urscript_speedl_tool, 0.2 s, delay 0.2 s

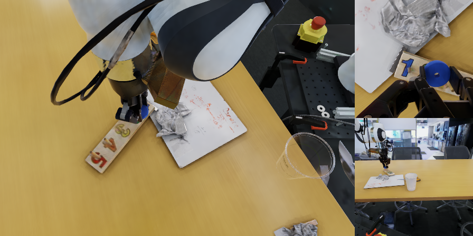R -89 453 251, -1 100 0, -25 0 -97, 37. Camera 544, -1 89 45, 100 1 0

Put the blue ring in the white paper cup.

speedl(in_tool([0.022, -0.258, -0.098, 0.00, 0.00, 0.04]), a=5)
rq_move(254)
